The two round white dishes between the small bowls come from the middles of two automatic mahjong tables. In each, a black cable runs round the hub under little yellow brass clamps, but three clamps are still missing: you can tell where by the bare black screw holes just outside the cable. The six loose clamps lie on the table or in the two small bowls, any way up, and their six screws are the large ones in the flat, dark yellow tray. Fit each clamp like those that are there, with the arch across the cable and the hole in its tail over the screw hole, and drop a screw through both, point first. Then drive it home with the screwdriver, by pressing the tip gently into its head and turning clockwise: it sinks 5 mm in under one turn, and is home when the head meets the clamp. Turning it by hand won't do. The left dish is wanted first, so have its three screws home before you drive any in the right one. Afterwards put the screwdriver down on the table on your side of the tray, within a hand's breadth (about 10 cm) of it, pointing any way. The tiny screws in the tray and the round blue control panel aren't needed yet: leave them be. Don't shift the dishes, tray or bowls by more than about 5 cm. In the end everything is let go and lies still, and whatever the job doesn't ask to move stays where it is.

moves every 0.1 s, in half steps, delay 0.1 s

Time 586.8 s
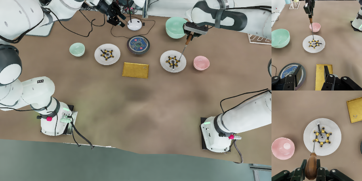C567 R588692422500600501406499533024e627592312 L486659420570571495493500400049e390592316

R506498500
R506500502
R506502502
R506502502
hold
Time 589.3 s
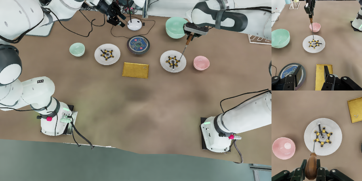C567 R589692422501600502406500533024e627592311 L486659420570571495493500400049e390592316

hold
hold
hold
R499502502
R501504503
R501504503
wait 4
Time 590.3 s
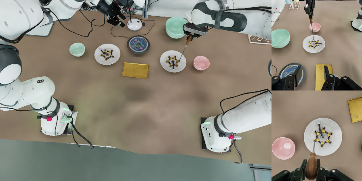C567 R588693422501600502406500533024e627592312 L486659420570571495493500400049e390592316

hold
R502502501
R500506500
R500506500
R500504500
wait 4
R501502498
R501506498
R501506498
R501506498
R501504498
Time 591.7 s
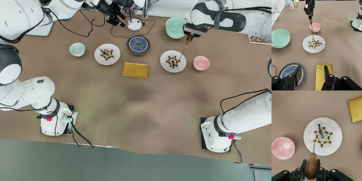C567 R588694423501600502406500533024e626592312 L486659420570571495493500400049e390592316

R501504498
hold
hold
hold
hold
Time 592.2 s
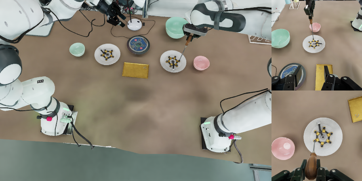C567 R589695423501600502406500533024e626592312 L486659420570571495493500400049e390592316

hold
hold
R501502498
R501506498
R501506498
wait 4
R498504499
R498508499
R498508499
R498508499
R498508499
R498508499
R498508499
R498508499
R498508499
R498508499
R498508499
R498508499
R499508497
R499508497
R499508497
R499508497499544502490
R499508497499588502490
R499508497499620502490
